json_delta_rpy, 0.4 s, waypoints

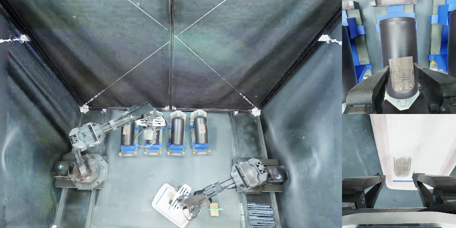R -121 -25 42, 19 26 -94, -83 56 -1, 48. L 221 104 168, -8 2 -100, 3 100 2, 35. Camera -227 -1 1260, 45 0 -89, 2 -100 1

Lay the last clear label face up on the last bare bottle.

{"right": {"position": {"x": -2.9, "y": 4.9, "z": 1.1}, "rotation": {"roll": 0.2, "pitch": 0.1, "yaw": 0.0}}, "left": {"position": {"x": -3.5, "y": 0.7, "z": -0.2}, "rotation": {"roll": 0.0, "pitch": 0.0, "yaw": -0.1}, "grip": 0.50}}
